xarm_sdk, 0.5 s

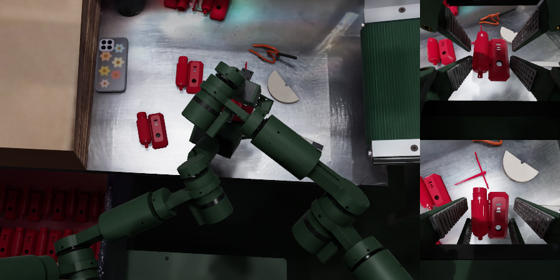R 554 -81 66, 29 -11 -95, -36 -93 0, 84. L 517 -67 69, 62 -24 -74, -36 -93 0, 69. Camera 68 -27 1157, 33 2 -95, 5 -100 0
right.set_servo_cartesian([553.7, -81.1, 65.7, -180.0, -18.2, -21.3])
right.set_gripper_position(837)
left.set_servo_cartesian([517.3, -66.8, 69.3, -179.8, -42.0, -21.4])
left.set_gripper_position(685)

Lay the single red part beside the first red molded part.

right.set_servo_cartesian([558.1, -85.2, 82.3, -179.9, -18.2, -21.4])
right.set_gripper_position(849)
left.set_servo_cartesian([500.8, -54.3, 69.0, -179.9, -42.1, -21.4])
left.set_gripper_position(623)
